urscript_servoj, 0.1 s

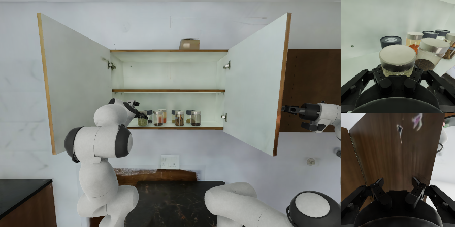R joints 14 -77 -52 -109 41 79 79, 86 -515 856, 49 87 11, -87 49 5, 85. L joints 9 -32 -8 -127 -58 143 18, 547 213 731, 79 -45 -42, -50 -87 0, 78. Camera -577 21 919, 99 -3 -14, -3 -100 0
servoj([0.2506, -1.3441, -0.9128, -1.8965, 0.7184, 1.3874, 1.3846]) # right
rq_move(1) # right
servoj([0.1565, -0.5597, -0.1320, -2.2109, -1.0177, 2.4940, 0.3126]) # left
rq_move(21) # left

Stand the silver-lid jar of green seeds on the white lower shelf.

servoj([0.2521, -1.3452, -0.9128, -1.8960, 0.7171, 1.3876, 1.3848]) # right
rq_move(0) # right
servoj([0.1562, -0.5583, -0.1307, -2.2135, -1.0166, 2.4902, 0.3139]) # left
rq_move(102) # left
